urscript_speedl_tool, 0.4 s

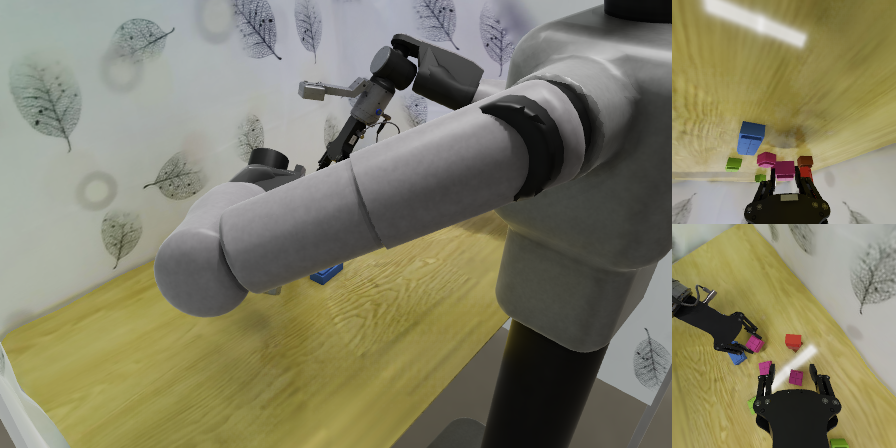R -25 517 976, -52 82 -25, -27 12 96, 58. L -57 578 862, 18 76 62, -96 0 27, 31. Camera 632, 0 54 84, 100 0 0

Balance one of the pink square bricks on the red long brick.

speedl(in_tool([-0.045, 0.003, 0.039, 0.10, -0.32, 0.03]), a=5) # right
rq_move(46) # right
speedl(in_tool([0.000, 0.000, 0.000, 0.00, 0.00, 0.00]), a=5) # left
rq_move(161) # left
